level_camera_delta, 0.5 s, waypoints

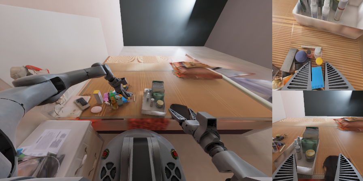R 285 427 290, 0 37 93, 100 -1 0, 119. L -96 562 544, 42 91 8, 16 1 -99, 37. Base. Camera 643, 0 66 75, 100 0 0

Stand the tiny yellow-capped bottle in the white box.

R500500500500500500501 L512524501499499498495 B500500500
